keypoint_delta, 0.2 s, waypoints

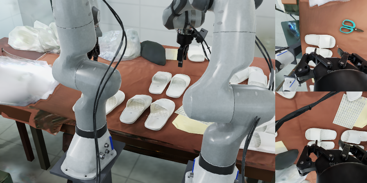R 225 632 1284, 0 100 0, -36 0 -93, 88. L -233 628 1237, -3 99 -12, 29 13 95, 88. Camera 792, 0 53 85, 100 1 0

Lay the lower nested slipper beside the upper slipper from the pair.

done
